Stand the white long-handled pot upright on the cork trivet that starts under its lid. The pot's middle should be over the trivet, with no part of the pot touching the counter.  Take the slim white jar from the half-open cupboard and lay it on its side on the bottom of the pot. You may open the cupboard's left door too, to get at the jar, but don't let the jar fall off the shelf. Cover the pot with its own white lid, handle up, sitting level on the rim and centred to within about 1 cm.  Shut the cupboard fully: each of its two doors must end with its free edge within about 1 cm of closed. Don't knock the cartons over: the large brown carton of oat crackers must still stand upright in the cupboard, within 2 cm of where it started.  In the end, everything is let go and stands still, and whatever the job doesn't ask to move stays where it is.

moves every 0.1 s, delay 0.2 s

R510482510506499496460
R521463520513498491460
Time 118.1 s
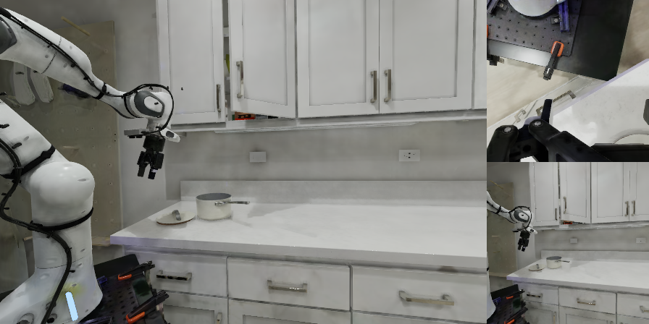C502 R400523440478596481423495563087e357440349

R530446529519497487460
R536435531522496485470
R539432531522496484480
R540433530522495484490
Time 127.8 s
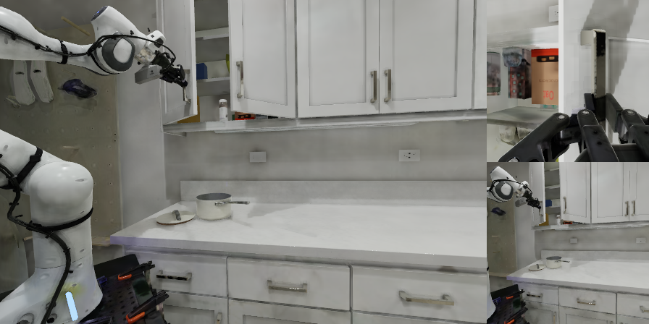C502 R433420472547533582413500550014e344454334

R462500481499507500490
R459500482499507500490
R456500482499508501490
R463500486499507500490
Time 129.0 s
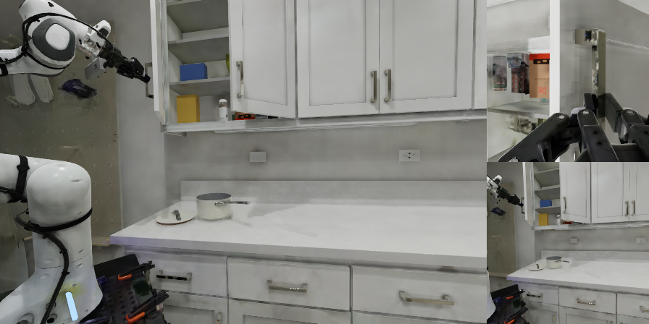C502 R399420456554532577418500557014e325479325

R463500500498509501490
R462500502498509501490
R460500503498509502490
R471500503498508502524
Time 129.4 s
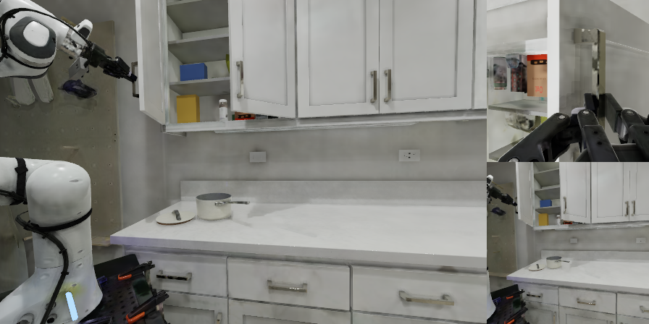C502 R387420454557532576420500560013e322485325

R483500503498507501524
R495500503498506501523
R501499503499506502514e498492508
R503498504499506502500
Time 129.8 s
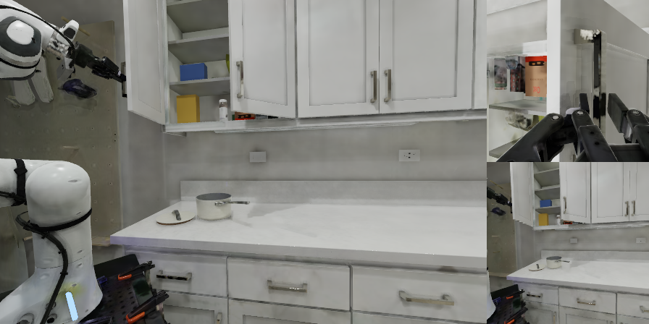C502 R378420454559533574421501562028e320488326

R503498503499506502500
R503497504499505501500
R503496504499504500500
R502497504
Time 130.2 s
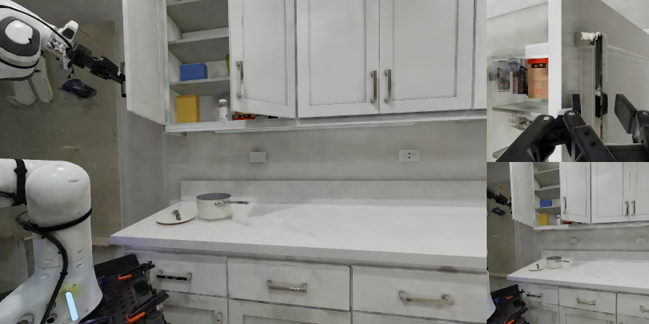C502 R378420454560534573423500564037e320488327

R502498503
hold
hold
R490496488
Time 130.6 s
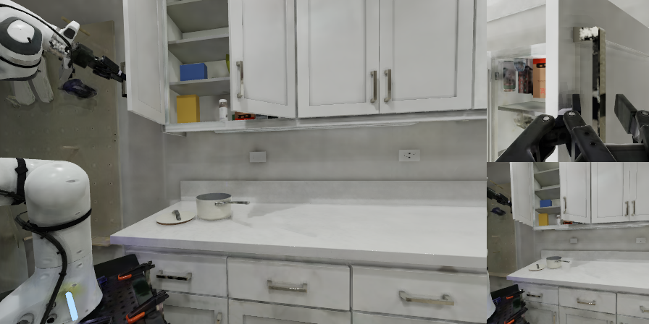C502 R378419455562534570425500566037e319486329

R481492476
R473487466
R477490469
R494493466502495500500e517510472
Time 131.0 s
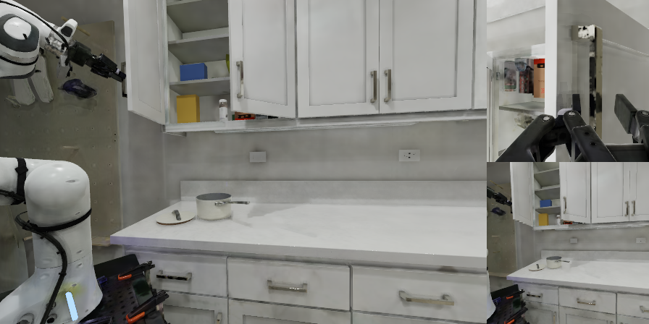C502 R376418453563535570426501567037e319486328

R511497464502492500500e526510463
R517501469501492500500
R527508476501489500500
R535512482500488498500
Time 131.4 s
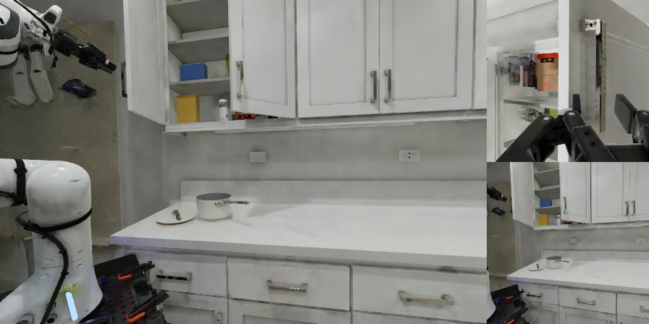C502 R374413444562533571425499566037e322488324

R543513486501487497500e532510465
R534511491501489496500e527510471
R533512492502488496500
R534511493503488495500
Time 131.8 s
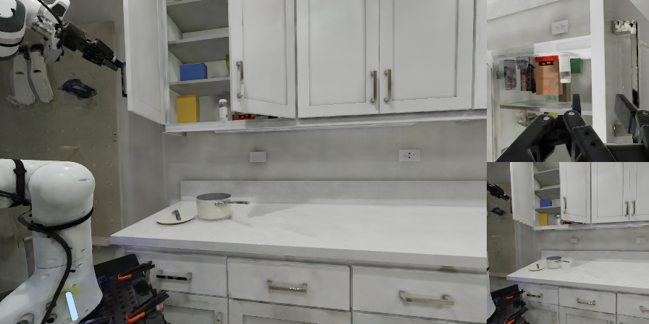C502 R385415438555535576420498560037e330487316

R541511492503487495500
R532511494503489495500
R532512499503489495540
R533512505504489495540
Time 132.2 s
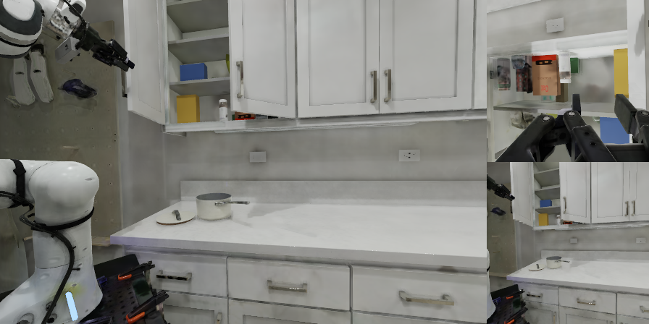C502 R396416436549534580415497553037e337487311

R540513508505489494540
R531512508504491495533
R529512516504491495524
R528511523505492495514e528490490
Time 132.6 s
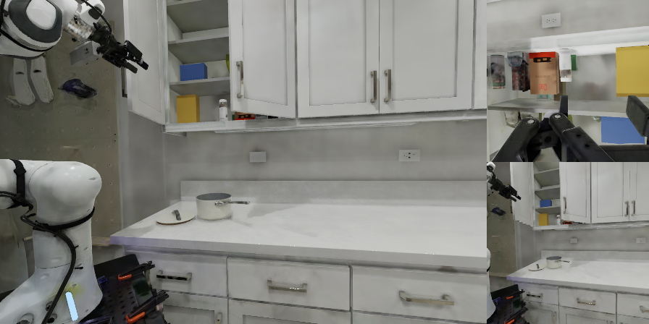C502 R407418437544531585412497547064e343486307

R533512529506492495505
R525511524504493495500
R523512528504493496500
R523510531505493495500
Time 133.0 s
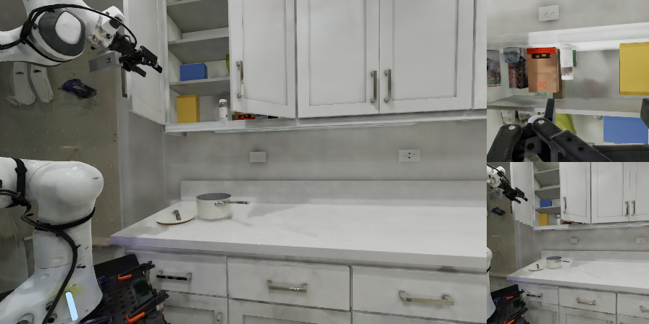C502 R416421442541527587410497543082e349483306

R527511536506494495500
R521510529505495495500
R522511530505495496500
R523510531506495495500
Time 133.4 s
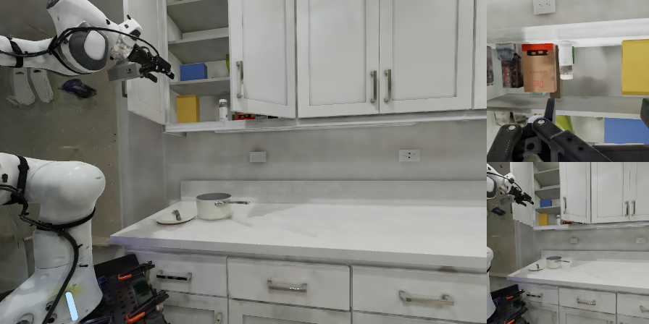C502 R424423451538523590408498539082e354476307

R527510534507495495500
R520510527505495496500
R521510529505495496500
R523509530506495495500
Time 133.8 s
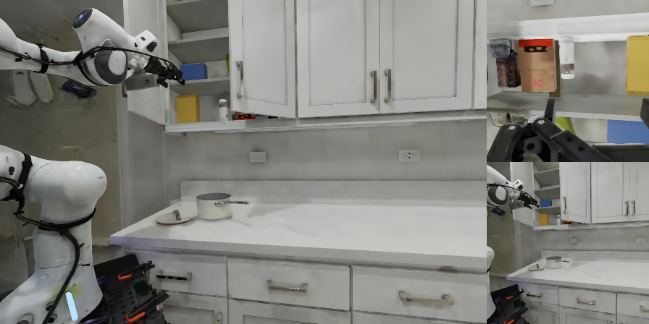C502 R431426460536518591407498537082e361467310

R527509534507495495500
R520509527506496496500
R521509529505496496500
R523507529506497495500
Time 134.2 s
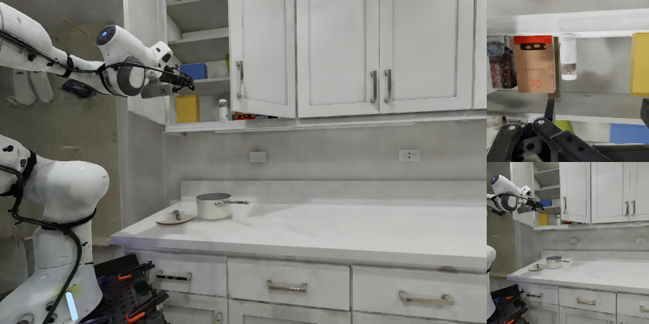C502 R438428469533514593406497534082e370459314

R528506532507497495500
R523504526506497496500
R524505528505497496500
R525503529506497496500
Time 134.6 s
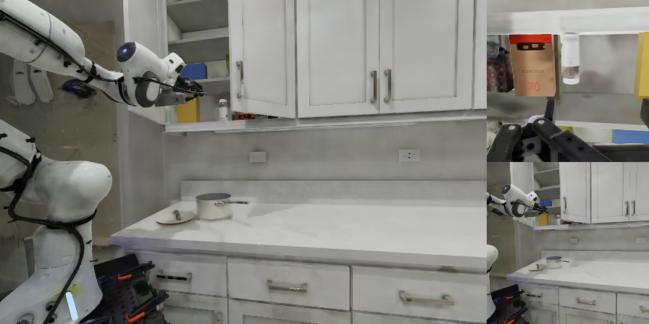C502 R444432478531510595405498531082e381452320

R528504530507497495500
R523503525506498496500
R520504523505498496500
R517502519505499496500
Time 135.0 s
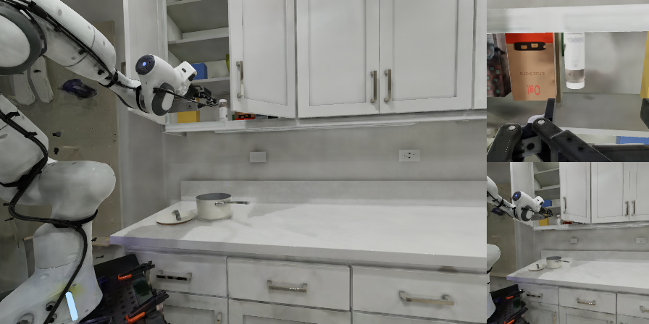C502 R451434487529506596404498529082e394448327

R517501516505499497500
R515501513505499497500
R513501511504499497500
R510501508504499497500
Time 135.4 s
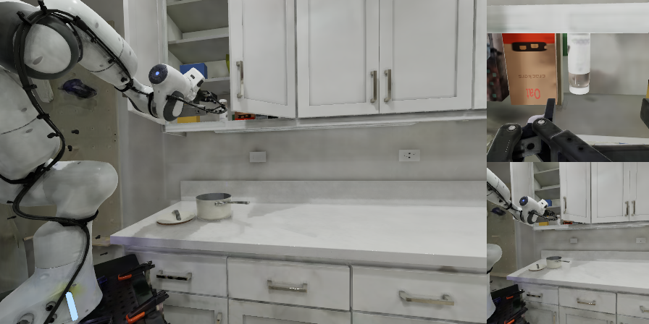C502 R456435494527503596404499527082e403446333

R509502506504500498500
R508502505504500498500
R508503505504500498500
R508503505504500498500
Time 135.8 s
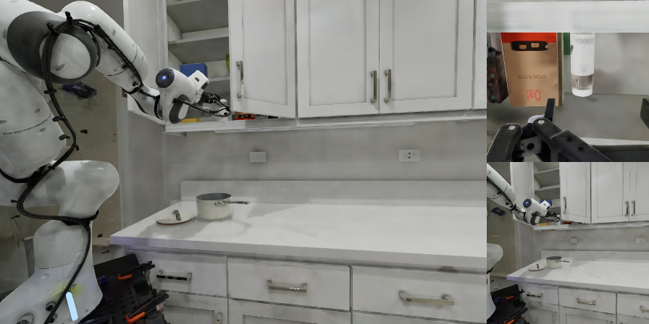C502 R459435497526501597403499526082e408446337

R507503503503500498500
R505502501503500498500
R503501499
R502501498
